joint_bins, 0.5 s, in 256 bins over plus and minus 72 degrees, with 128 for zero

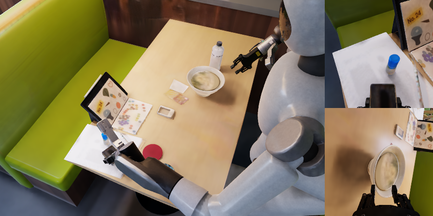R joints -73 29 62 -131 -16 -40 44, 221 -354 171, 60 43 -67, 67 18 72, 35. L joints -36 34 35 -72 -36 48 -12, 593 244 37, 59 -26 -77, -40 -92 1, 57. Camera 184 667 987, 25 -60 -76, -92 -39 0

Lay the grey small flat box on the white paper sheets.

128 128 128 128 128 128 128 132 128 127 129 131 129 125 127 60
